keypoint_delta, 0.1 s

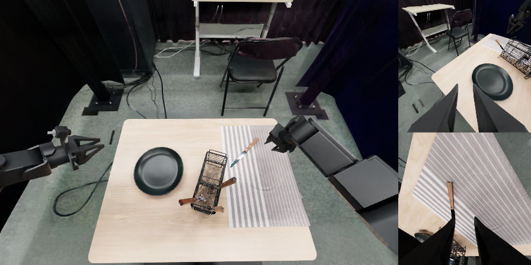R 299 608 291, -23 97 8, 71 22 -67, 35. L -344 498 243, 66 47 59, 67 0 -74, 28. Base. Camera 701, 0 87 50, 100 0 0

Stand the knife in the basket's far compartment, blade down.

R500500500497499503503501497 L500500500503500497497500503 B510500500
